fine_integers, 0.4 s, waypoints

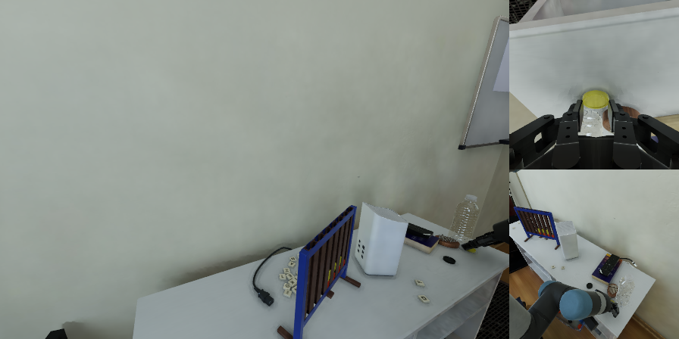R 424 -451 22, 60 -4 -80, 7 100 0, 29. Camera 111 525 503, 90 -34 -28, -36 -93 0
42357,-45122,2207,922,24994,-300,2857

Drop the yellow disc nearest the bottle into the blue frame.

41708,-45292,3226,932,24997,-291,0
